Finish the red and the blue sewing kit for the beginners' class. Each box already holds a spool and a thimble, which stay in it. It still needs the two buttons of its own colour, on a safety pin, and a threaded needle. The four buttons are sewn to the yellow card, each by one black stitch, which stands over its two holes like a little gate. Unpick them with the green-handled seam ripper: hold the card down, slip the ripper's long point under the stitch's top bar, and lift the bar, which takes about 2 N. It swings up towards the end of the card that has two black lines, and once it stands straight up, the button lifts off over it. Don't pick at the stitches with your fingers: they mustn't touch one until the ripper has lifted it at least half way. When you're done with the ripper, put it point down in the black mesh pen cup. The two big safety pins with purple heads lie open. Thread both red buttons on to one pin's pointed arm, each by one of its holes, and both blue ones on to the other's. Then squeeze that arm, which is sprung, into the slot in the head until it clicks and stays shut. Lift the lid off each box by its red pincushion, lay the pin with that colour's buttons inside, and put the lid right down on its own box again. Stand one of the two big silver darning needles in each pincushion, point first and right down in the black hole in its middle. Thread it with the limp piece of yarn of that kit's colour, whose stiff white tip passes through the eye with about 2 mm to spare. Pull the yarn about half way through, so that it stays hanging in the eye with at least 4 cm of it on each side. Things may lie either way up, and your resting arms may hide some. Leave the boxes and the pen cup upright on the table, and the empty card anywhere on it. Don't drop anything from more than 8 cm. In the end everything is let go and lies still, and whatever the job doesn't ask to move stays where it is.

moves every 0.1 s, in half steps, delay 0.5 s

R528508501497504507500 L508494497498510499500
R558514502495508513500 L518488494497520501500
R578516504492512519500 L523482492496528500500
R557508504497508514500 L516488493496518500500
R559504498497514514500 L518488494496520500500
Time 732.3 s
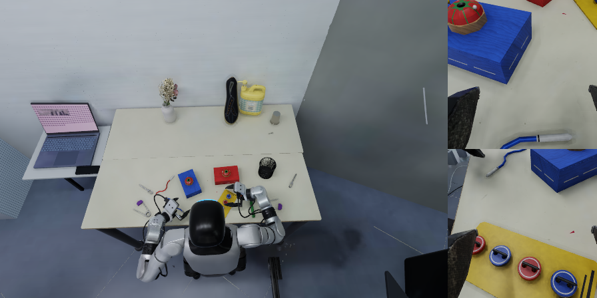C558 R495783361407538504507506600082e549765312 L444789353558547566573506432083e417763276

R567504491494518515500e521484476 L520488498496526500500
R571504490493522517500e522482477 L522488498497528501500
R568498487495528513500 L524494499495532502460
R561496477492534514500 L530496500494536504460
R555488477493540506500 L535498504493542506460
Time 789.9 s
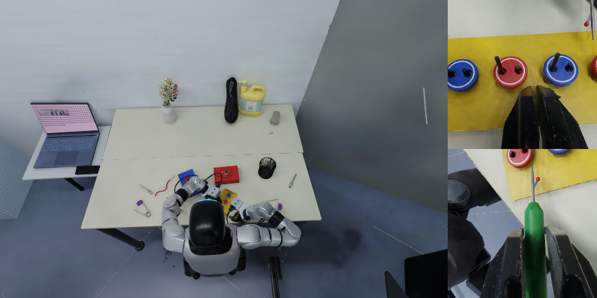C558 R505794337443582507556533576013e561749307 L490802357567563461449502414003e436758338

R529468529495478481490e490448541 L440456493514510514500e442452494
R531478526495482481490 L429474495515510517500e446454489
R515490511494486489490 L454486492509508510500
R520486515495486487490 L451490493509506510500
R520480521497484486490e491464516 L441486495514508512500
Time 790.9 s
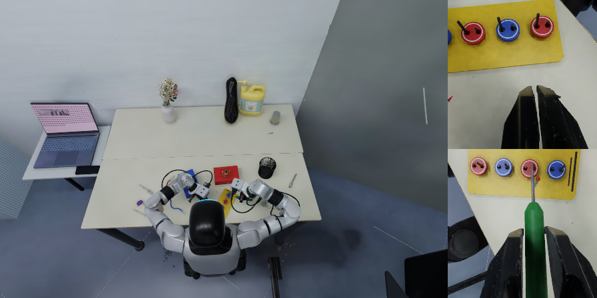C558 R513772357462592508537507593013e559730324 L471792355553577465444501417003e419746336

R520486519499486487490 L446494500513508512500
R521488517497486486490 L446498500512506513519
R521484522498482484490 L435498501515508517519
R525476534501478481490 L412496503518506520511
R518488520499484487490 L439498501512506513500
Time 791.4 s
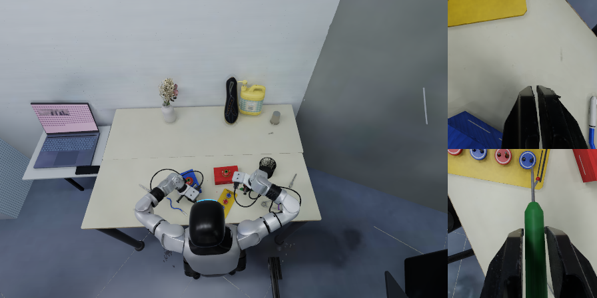C558 R518766364472596510526498596013e557723326 L456790355542586471440503420003e412740331

R520488519499484487490 L439502501512506513500
R521484522500482485490 L430502502515506517500
R528478533502480479490e485476511 L410502502518506520500
R518486520500484485490e488476508 L438502505514504514500
R521492517497486486490 L436504504514504514500
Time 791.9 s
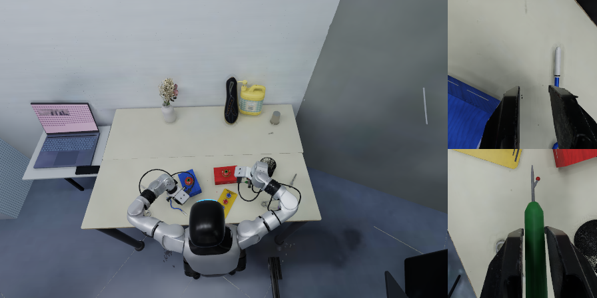C558 R524761371484598511515491598013e555720328 L442789354531592478436503424021e407734325

R523498518494484482490 L426504502515504517500
R529488529500480478490 L407506501518506520500
R520490519500486485490 L436504502512504513500
R522492520500486485490 L435506501511504515500
R522492524499484482490e482482512 L424508501515504517500
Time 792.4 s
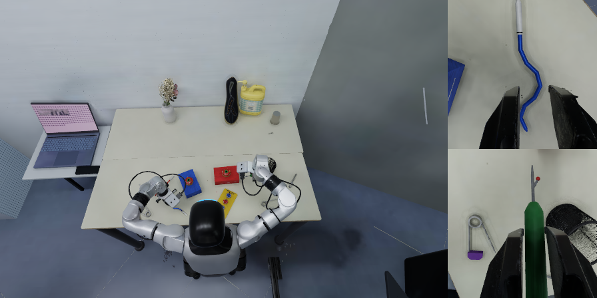C558 R529757377495599514502486599013e553716330 L429789353520597485431503428022e404731320

R529490534500482478490e479480515 L404510497517506522500
R520498519498488484490 L429506499512504518500
R521506517495488485490 L429508499510502517500
R524500525499486480490 L421510498512502518500
R531498534501484477490 L401514494515504521500
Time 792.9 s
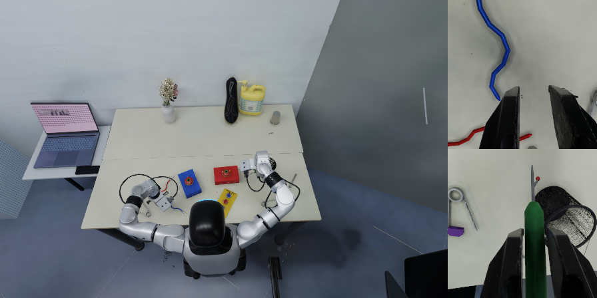C558 R535756383506598516490484598013e552716332 L415790353510599494427503431022e403730316

R523500522499488482490 L427508494510502517500
R528506527499488480490 L457502495506500511500
R532510533501486477490e477496519 L477498497501498507500
R533510535502486475490e474498522 L483498495500496504500
R532508528500490478490 L484500496498496504500
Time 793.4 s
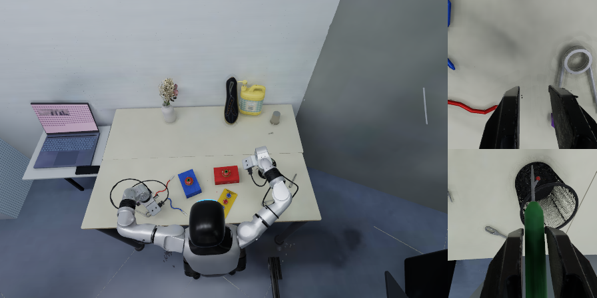C558 R541756390518596520477484596013e548714335 L400793353499600504424502435022e402729313

R525510523501492483490 L486500497
R520508519500494485490 L486500497
R515506515500496489490 L493500497
R513504512499498491490 L496500498
R511504509499498491490
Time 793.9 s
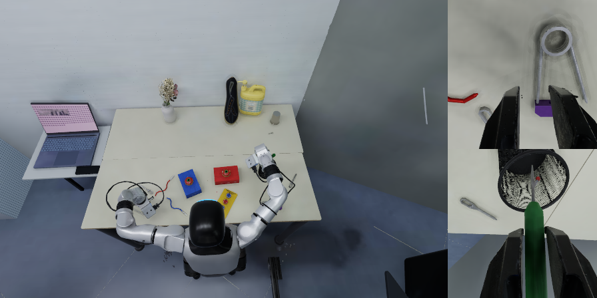C558 R548758397531592525464486592013e545715338 L395793353495600508423501437022e402728312

R509502510499498491490
R511502509499498491490
R510502508499498491490
R507500503498500495490
R503496499
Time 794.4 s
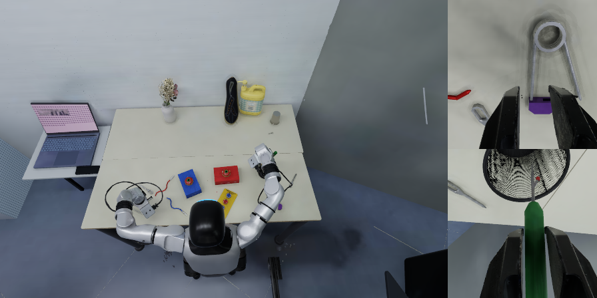C558 R551761401536589528459488590013e542717341 L393793353493599508423500436022e402728312

R501496498
R499496497
R499496497
R499496497
R498496499
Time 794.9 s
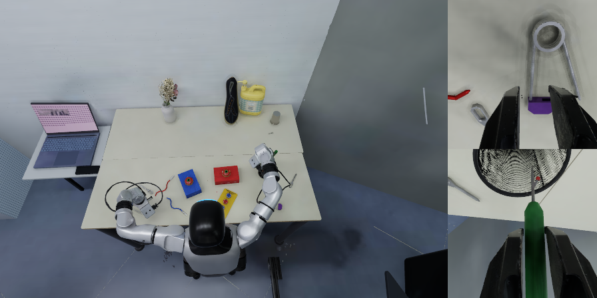C558 R554762403540587531456489589013e541718342 L393793352493599507424500436022e402728312

R498496499
hold
hold
hold
hold
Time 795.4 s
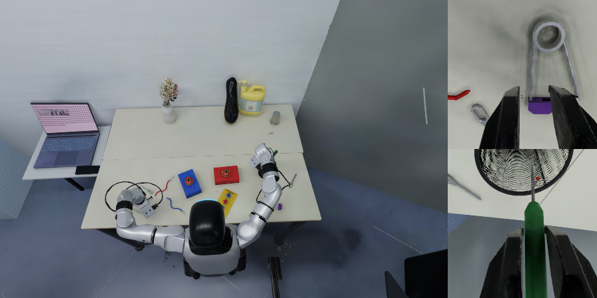C558 R554762403540587530456490589013e541718342 L393793352493599507423500436022e402728312

R502524501 L499520497502502501500
R506546502 L499540497502504501500
R506562502 L496546498
R501558503 L494538500
R499548502 L492528499
R501528503 L493518497
R502524501 L493508497
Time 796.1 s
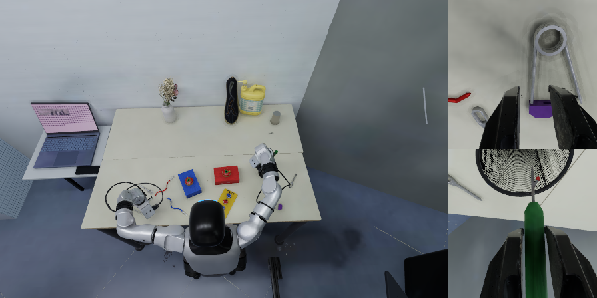C558 R554764403540587529457490590013e540719343 L394795352494600508423500436022e402729312

R502524501 L494504498
R504526500 L494502498
R502522501 L494502498
R504520502 L495502496
R504518502 L496502498
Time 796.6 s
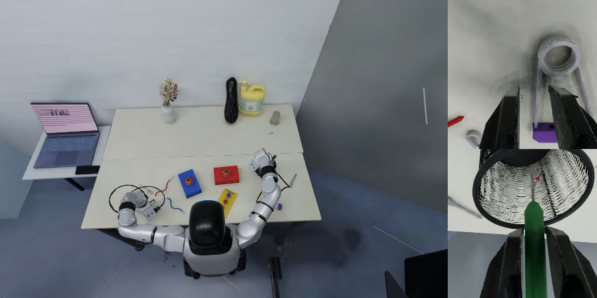C558 R554774403540587529457490590013e541723343 L394802352494599508422501437022e402732313

R506518500
R506516500
R506510500
R506504500
R506502500
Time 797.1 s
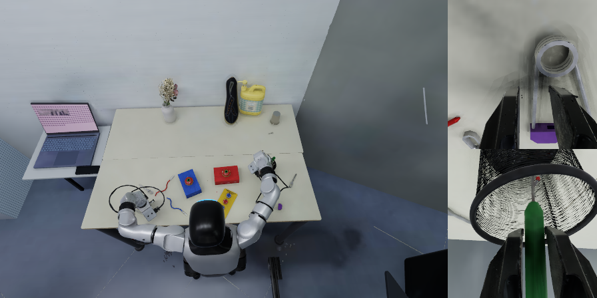C558 R553778403539587529456490589013e540725344 L393802352493599508422500437022e402732313

R506502500
R504502500
hold
hold
hold
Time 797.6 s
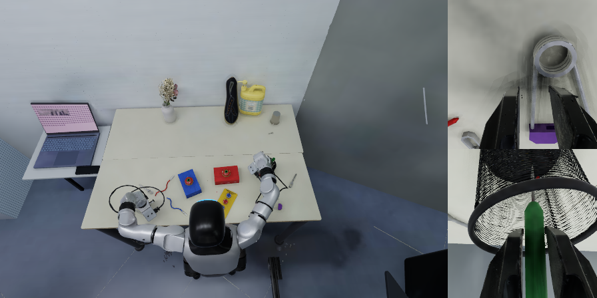C558 R553780403539587529456490589013e540727344 L393802352493599508422500437022e402732313

hold
R498500499498500499516 L500500500500500500479
R498500499498500499516 L500498500500500500479
R500500500500500500512 L500498500500500500491
hold
hold
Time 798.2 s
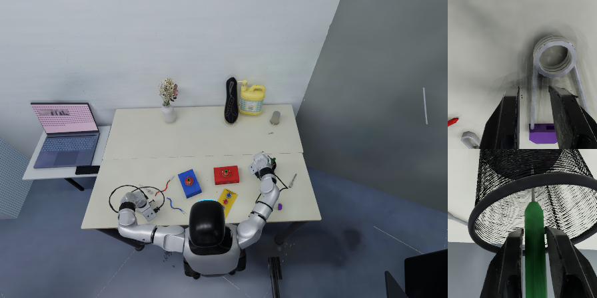C558 R554781403540587529457490590014e540727344 L393802352493599508422500437022e402732313

hold
R495472496
R490442492
R487426490499500502500
R463448474491498511500
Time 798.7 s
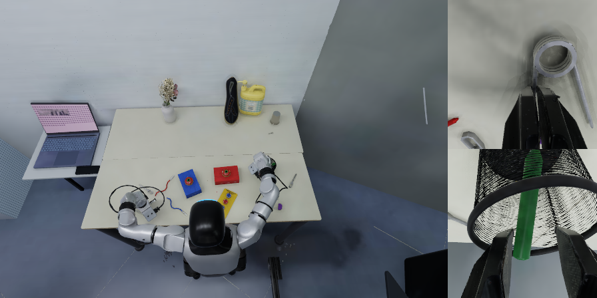C558 R554781403540587529456490589028e540727344 L393802352493599508422500437003e402732313

R441468461487496521500
R433482457486494524500
R429488456485496526500
R425492452484496528500
R426494453486496529500
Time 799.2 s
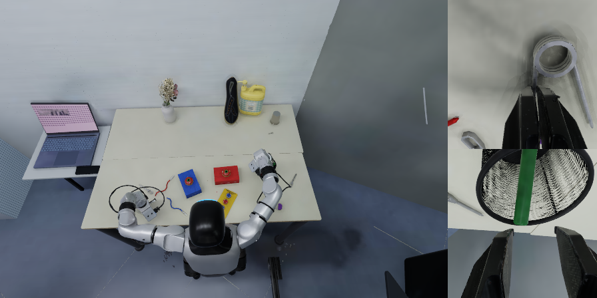C558 R554772402541586529457490590028e542722343 L393802352493599508422500437003e402732313

R422498453486496529500
R421500450486496529500
R426502454487496527500
R425506452486496529509
R423510451486496529509
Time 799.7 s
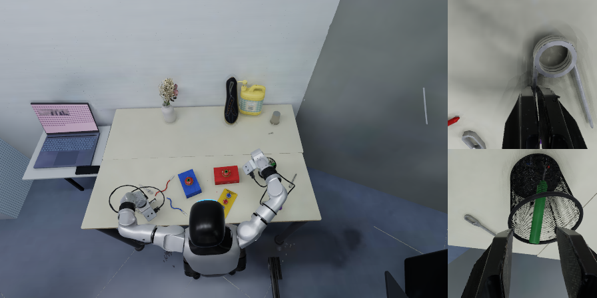C558 R542767392526595519457494590028e546717338 L393802352493599508422500437003e402732313

R425512450486496529505
R427518451484496528500
R425522450484496528500
R427522451486496529500
R425526450486496529500
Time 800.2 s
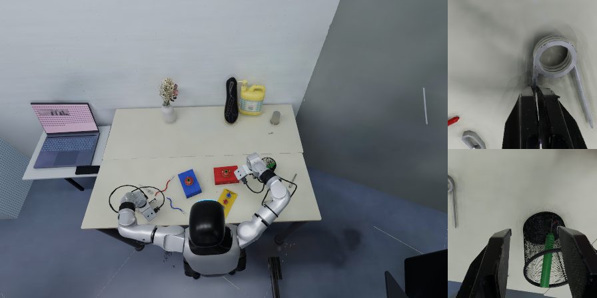C558 R528768381508599508457496590034e548716336 L393802352493599508422500437003e402732313

R427528451486496529500
R427532451484498528500
R447518465490498520500
R448520468492498520500
R444528462491496522500
